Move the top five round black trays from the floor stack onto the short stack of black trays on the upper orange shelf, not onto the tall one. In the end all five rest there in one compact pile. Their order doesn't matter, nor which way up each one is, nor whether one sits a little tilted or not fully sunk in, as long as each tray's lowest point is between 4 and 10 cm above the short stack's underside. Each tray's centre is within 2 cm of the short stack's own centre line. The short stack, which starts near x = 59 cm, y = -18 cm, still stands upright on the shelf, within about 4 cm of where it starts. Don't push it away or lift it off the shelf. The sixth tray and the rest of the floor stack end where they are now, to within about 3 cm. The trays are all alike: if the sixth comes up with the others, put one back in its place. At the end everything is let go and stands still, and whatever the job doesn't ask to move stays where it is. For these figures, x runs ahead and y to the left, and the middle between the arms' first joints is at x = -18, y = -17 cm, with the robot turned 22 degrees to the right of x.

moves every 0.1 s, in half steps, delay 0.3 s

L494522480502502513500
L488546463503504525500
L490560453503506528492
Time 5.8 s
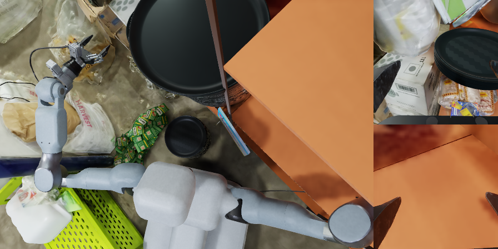C574 R614713334478560577596499528102e569687213 L360713387552526581585497447102e307720239

L494564452500508525492e518448442
L495560456500508523494e518456450
L494562458500508523494
L497568455502510521495
L495562453503510523500
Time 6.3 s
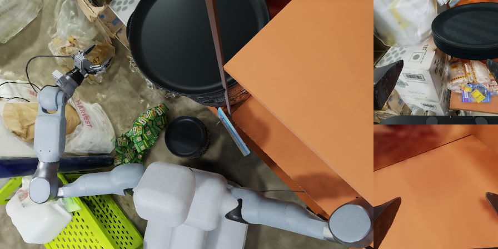C574 R614713334478560577596499528102e569687213 L357723378549533580581516444095e310712229

L498564453502512521495
L501562453503514520495
L501564453503514520500
L501542467502508513500
L503542469502508510500
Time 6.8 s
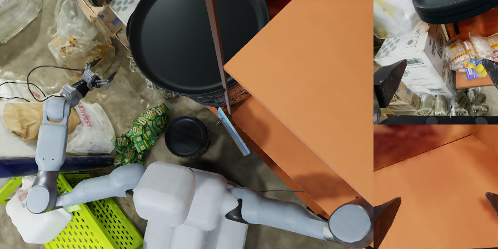C574 R614713334478560577596499528102e569687213 L356737368549540577572532438089e313706220

L502552463504512516500
L501564456504514518500
L501542470502510510500
L503542469503510508492
L504552462506514514492
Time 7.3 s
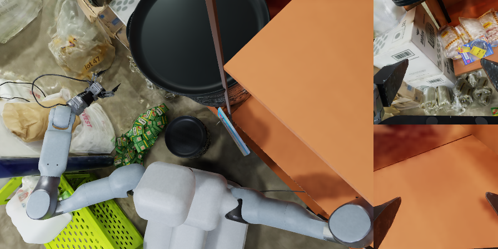C574 R614713334478560577596499528102e569687213 L356750359551545574559544433086e315704214

L504564456504514516494
L503540472503510508500
L504540470503510508500
L505552463507514513500
L507564456507516513500
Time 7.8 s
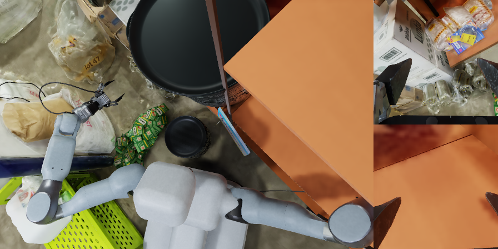C574 R614713334478560577596499528102e569687213 L357764349553548569544554428078e317703210

L504542470501510507500
L505540472503510506493
L508550463507516510493
L509564456506518511495
L505540472504510507500e494528486
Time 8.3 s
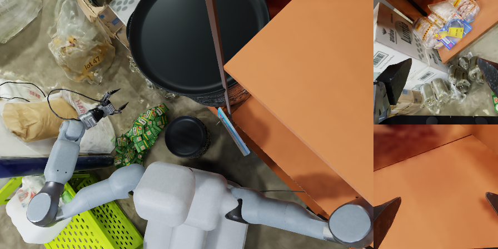C574 R614713334478560577596499528102e569687213 L357774342556550566532560427078e318703208

L507538473506510506500e493536485
L511548466510516507500
L515560459509518508500
L510540473504512504500
L511538474506512503493e494536489
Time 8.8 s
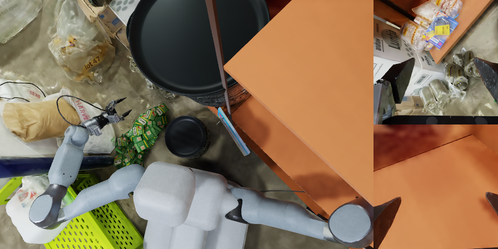C574 R614713334478560577596499528102e569687213 L358786334559552562516567428072e317707205

L510550467510516507493e493546485
L512560462510518507495
L508538477506512503500
L508538477506512503500
L510550467511516506500
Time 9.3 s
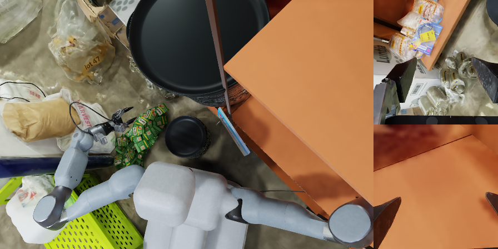C574 R614713334478560577596499528102e569687213 L361799325564552556500573432067e316715203

L512560459511518506500
L508538474507510501500
L510542473504512501494
L512554465509518506494
L514566455509520506500
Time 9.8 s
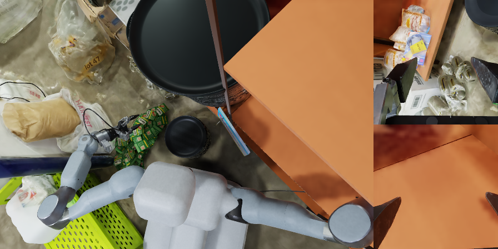C574 R614713334478560577596499528102e569687213 L364811316570551551486579441066e314721203

L505542472504510501500
L508540477506510500500e488496538
L514550469511518503500e484494554
L516568452510520504500
L505544469506510503500
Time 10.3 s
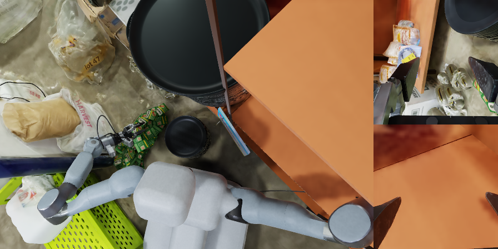C574 R614713334478560577596499528102e569687213 L367823309574549545476583449060e312723209

L508540474506512500495e486500554
L514550469511518500495e482504578
L516568452510522501500
L505546466504512501500
L507542473506512500500
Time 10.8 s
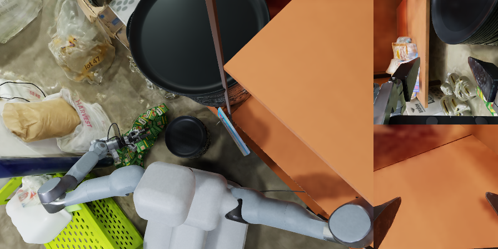C574 R614713334478560577596499528102e569687213 L370832303579547540469587461059e309723219

L511546472511516500500
L514552466508516500500
L508540472506512500500e498520565
L507534476506510500500e501516559
L505530477506508500500
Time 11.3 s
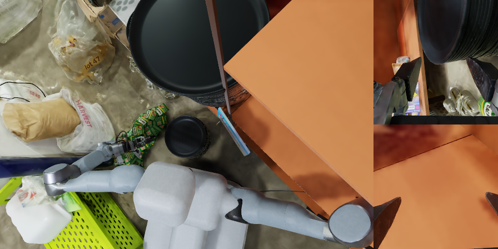C574 R614713334478560577596499528102e569687213 L375846294585543531463590476056e306728236

L504526479503508500500
L503520483503506500500
L501516487503506500500
L501516487
L503516489501504499500
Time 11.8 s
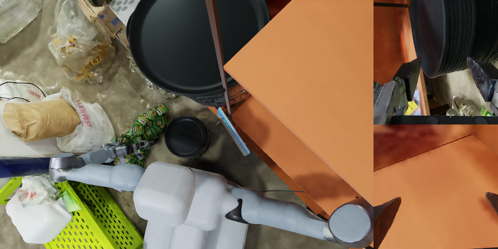C574 R614713334478560577596499528102e569687213 L377853289587541526462591484056e306733249

L504514487501504499500
L501514487501504501500
L499508493
L499502496
hold
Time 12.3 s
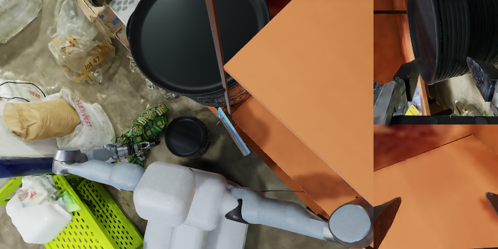C574 R614713334478560577596499528102e569687213 L378856287589540524462592488056e307736256

hold
L514508503500500497500
L530516507501500493500
L538520504500502492500
L534522500500502494500
L527518501501502496500
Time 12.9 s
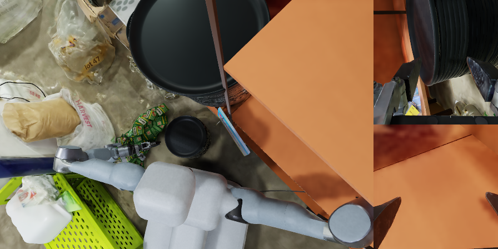C574 R614713334478560577596499528102e569687213 L380857288589538525463592489056e308737259

L525514500
L518510501
L514508503
L516504504
L514504503
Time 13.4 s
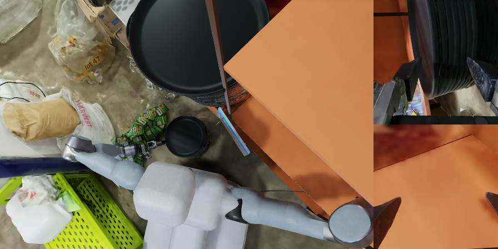C574 R614713334478560577596499528102e569687213 L387861289591534524468594490056e312744270

L514502503
L513502504
L509502503500500497494
L506504503500500497494
L501506499500500500488
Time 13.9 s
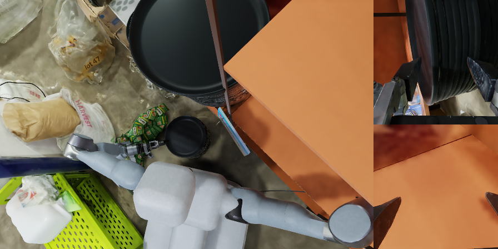C574 R614713334478560577596499528102e569687213 L390862290591534524467594490056e313745272

L500508500500500500488
L499506501500500500488
L500504500501500499488
L501502501501500499488
L500502500500500500494
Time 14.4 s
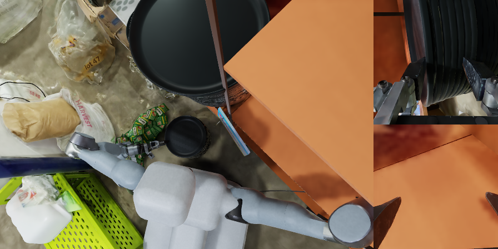C574 R614713334478560577596499528102e569687213 L391864290591534524468594489043e314747274

L500500500500500500494
L500500500500500500494
L497496500500500500504
L496492499
L489484497
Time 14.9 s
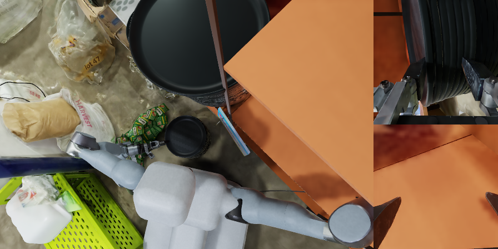C574 R614713334478560577596499528102e569687213 L391864290591533524468594490042e314748274

L486478497
L480476495
L476476493
L470478493
L470480493
L480486497
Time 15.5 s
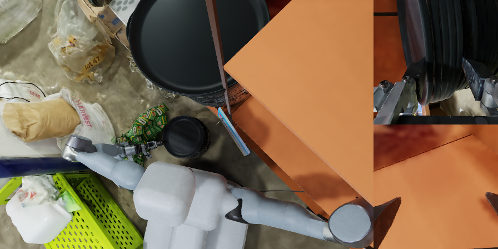C574 R614713334478560577596499528102e569687213 L388861289591534524468594490042e312744270

L483488497
L483488497
L483488497
L487490499
L493492501
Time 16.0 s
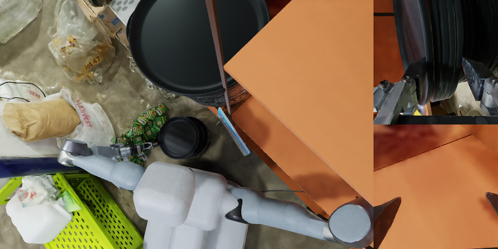C574 R614713334478560577596499528102e569687213 L382858287591534524468594489042e310741265

L493492501
L492492500
L487490499
L492492500
L499494501501500499539
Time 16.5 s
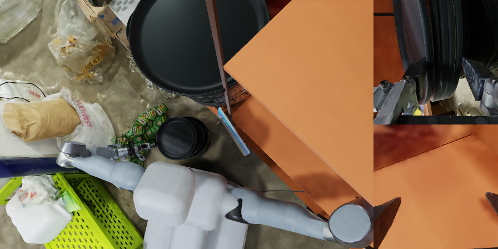C574 R614713334478560577596499528102e569687213 L378857286591534524467594489042e309740263

L503494503501500499539
L501496501500500500530
L500498503500500500511
hold
hold
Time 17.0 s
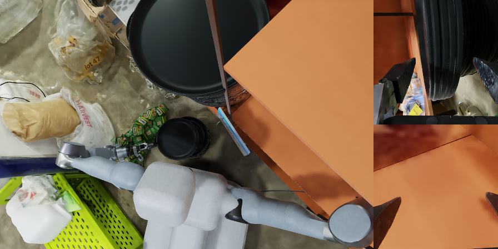C574 R614713334478560577596499528102e569687213 L377856286591534524468594489074e309739262

hold
hold
hold
hold
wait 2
L510512501503500491500
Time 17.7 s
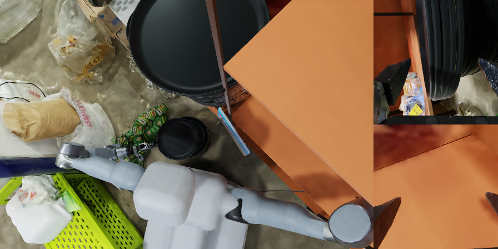C574 R614713334478560577596499528102e569687213 L377856286591534524468594489080e309739262

L520522505504500484500
L525530491501504484500
L520524488500502489500
L511514491e509530508
L511508497501502496500
L513508501501500496500
L517506500500500494500
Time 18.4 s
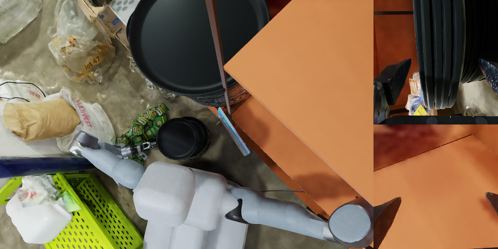C574 R614713334478560577596499528102e569687213 L382859288594522525479598493080e316751276

L514504500
L511504500e494506486
L513504501e493502482
L506502500
L504500496500500500480
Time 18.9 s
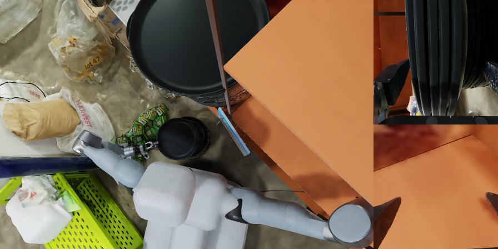C574 R614713334478560577596499528102e569687213 L386860289595518525483598494080e317755277

L504500496500500500480
L503500497500500500460
L501500496500500500466
L501498496500500500460e491496483
L503492497500500497460e490496482
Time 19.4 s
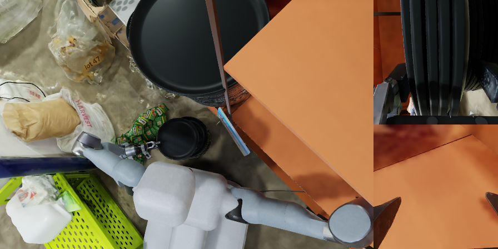C574 R614713334478560577596499528102e569687213 L387860290595518525483598494064e316756275

L503492497500500497460
L503492497500500497460
L503492497
L503492497
L503492497
